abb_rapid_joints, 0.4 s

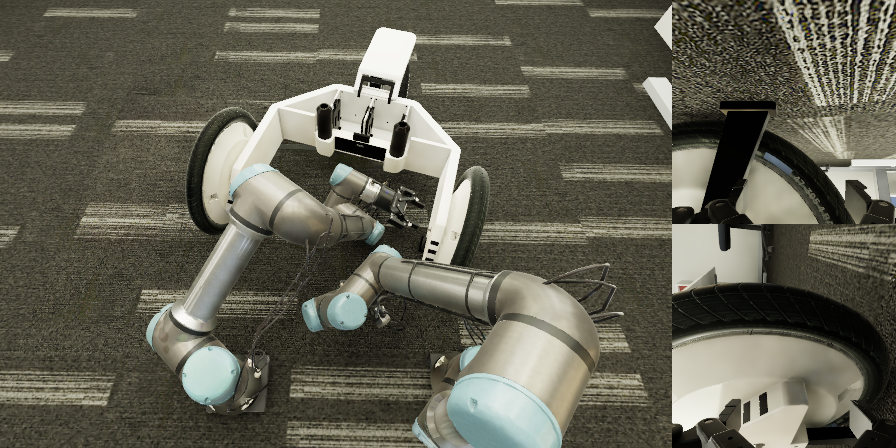R joints 138 -84 130 -73 -155 65, 256 -187 184, 42 -88 -20, -9 17 -98, 88. L joints 49 -34 87 -189 -153 40, 496 -258 90, -33 -89 -32, 94 -34 -1, 80. Camera -104 37 1076, 50 -1 -86, -1 -100 1
T_ROB_R: MoveAbsJ [138.4,-83.8,129.6,-72.5,-154.9,65.4], vmax, fine, tool0;
T_ROB_R: g_MoveTo 87.6;
T_ROB_L: MoveAbsJ [49.0,-33.5,86.8,-189.4,-152.6,39.9], vmax, fine, tool0;
T_ROB_L: g_MoveTo 80.3;

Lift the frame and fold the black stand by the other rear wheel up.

T_ROB_R: MoveAbsJ [135.4,-85.5,131.7,-76.3,-157.5,61.6], vmax, fine, tool0;
T_ROB_R: g_MoveTo 68.2;
T_ROB_L: MoveAbsJ [49.0,-33.9,87.0,-188.5,-152.3,40.3], vmax, fine, tool0;
T_ROB_L: g_MoveTo 39.5;
